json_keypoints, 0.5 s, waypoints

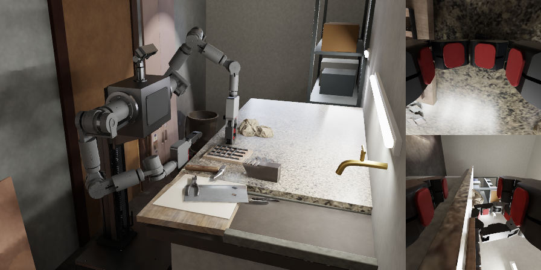R 234 194 11, 7 100 0, 1 0 100, 106. L 396 285 -15, 2 -15 -99, -5 99 -15, 0. Camera 936 -1679 798, -32 88 -34, 94 34 0
{"right": {"points": [224.7, 74.7, 10.8, 233.1, 194.5, -52.2, 234.3, 194.4, 73.8]}, "left": {"points": [393.5, 303.8, 103.5, 395.1, 295.1, -16.6, 396.1, 275.4, -13.5]}}

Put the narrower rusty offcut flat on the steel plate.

{"right": {"points": [224.7, 74.7, 10.7, 233.0, 194.4, -52.2, 234.2, 194.3, 73.6]}, "left": {"points": [362.2, 305.7, 103.2, 363.9, 297.1, -16.9, 365.4, 277.4, -13.8]}}
